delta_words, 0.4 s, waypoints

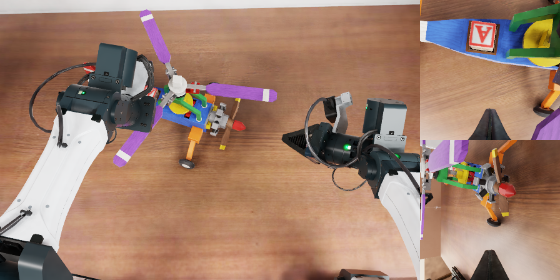R 153 731 282, -77 49 40, 54 84 1, 0. L -152 730 340, 8 91 40, 98 0 -19, 0. Camera 904, -1 93 36, 100 1 0

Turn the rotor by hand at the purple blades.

R right 0 tipaway 0 L right 26 up 10 near 26 tipaway 1 cw 5
